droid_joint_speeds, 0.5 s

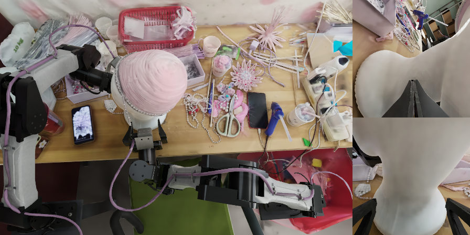R joints 78 149 84 57 75 6, 271 75 63, 100 5 -3, 5 -100 3, 90. L joints -15 146 114 -70 75 43, 395 124 92, -31 -92 -25, -54 -5 84, 0. Camera 48 -8 727, 34 -4 -94, -7 -100 2

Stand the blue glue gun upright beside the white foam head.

[0.13, -0.30, -0.36, -0.31, 0.05, 0.36, 0.00, 0.04, -0.13, -0.09, 0.19, -0.20, -0.25, 1.00]
